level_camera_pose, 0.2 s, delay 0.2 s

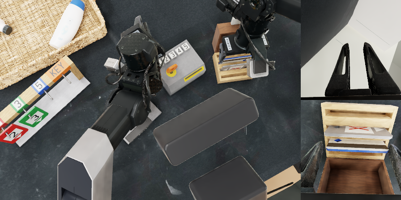R 243 751 281, 4 98 -18, -99 1 -15, 93. L -21 644 326, -9 40 91, -57 -77 28, 23. Camera 817, 0 98 21, 100 0 0
R561688320504598482401501485093 L495661331491540591443423528023

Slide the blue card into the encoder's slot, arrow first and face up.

R560690321502599483401500485053 L495661331491540591443423528024
